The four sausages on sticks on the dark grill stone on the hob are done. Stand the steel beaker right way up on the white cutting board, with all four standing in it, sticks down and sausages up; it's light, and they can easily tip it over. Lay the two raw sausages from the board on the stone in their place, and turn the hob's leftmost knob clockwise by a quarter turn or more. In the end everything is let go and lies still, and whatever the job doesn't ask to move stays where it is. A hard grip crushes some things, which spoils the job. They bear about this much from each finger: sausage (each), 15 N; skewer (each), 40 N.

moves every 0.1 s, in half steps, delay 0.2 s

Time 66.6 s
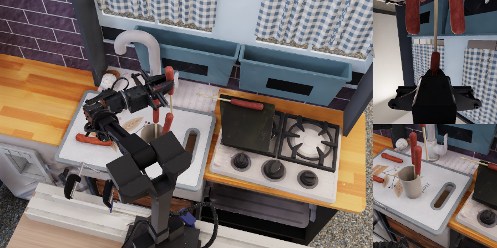C557 R496659381586509550550496414011

R461550465505496497500
R470560470504496495500
R480564475502498492500
R489564480502498494500
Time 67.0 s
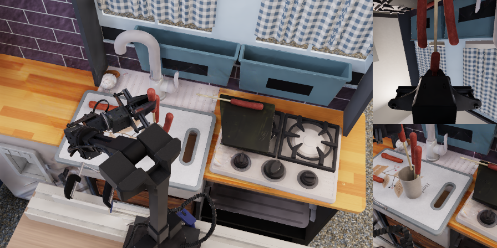C557 R489664373586507551550504414011

R496542486
R497536491499500496500
R497540491
R497540489497500495500
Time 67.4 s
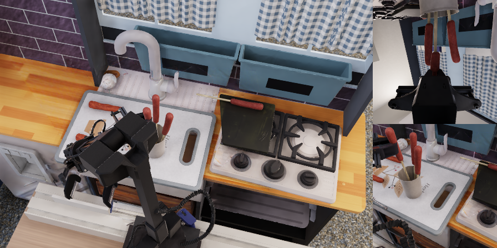C557 R486675369586503551551507414011

R498526493
R499522496
R500522494
R500522494
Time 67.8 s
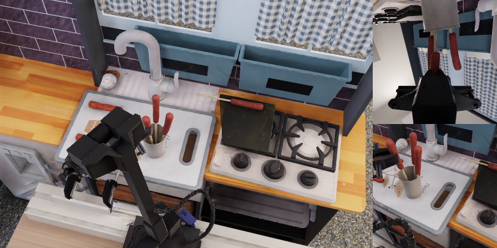C557 R486680368586501551551508414011

R500520494
R500520494
R499520496
R499518497
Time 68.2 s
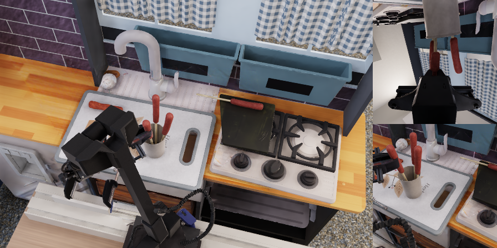C557 R486683367586500551551508414011

R501516498497500501519
R501514496497500501519
R501512496496500501511
R501510498
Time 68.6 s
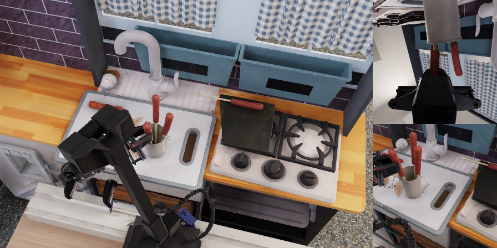C557 R485685367586500551551508414023

R501510498
R499510497
R501508498
R501504498
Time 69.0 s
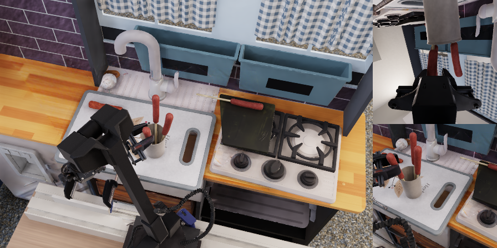C557 R485685367586500551551508414029

hold
hold
hold
R484498491
